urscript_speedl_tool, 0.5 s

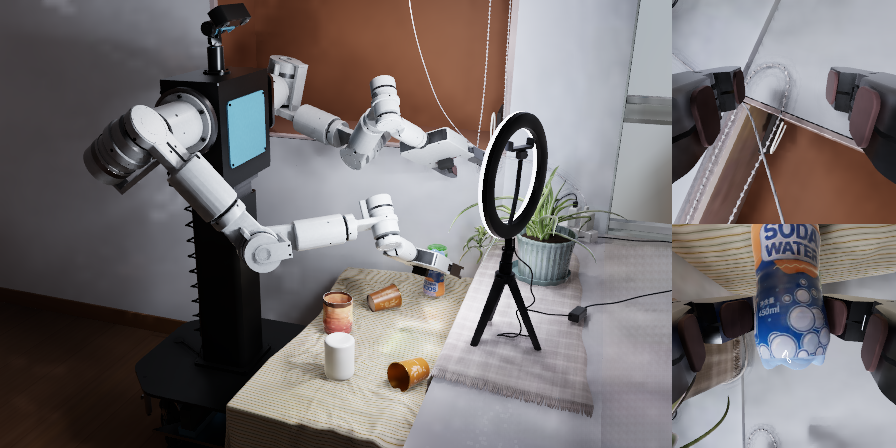R 308 853 1949, 40 49 78, -86 -8 50, 47. L 404 571 2058, 62 44 65, -79 36 50, 102. Camera 943, 0 34 94, 100 0 0

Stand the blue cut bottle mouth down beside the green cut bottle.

speedl(in_tool([0.031, 0.000, 0.023, -0.01, 0.06, 0.04]), a=5) # right
rq_move(179) # right
speedl(in_tool([0.000, 0.000, 0.000, 0.00, 0.00, 0.00]), a=5) # left
rq_move(2) # left
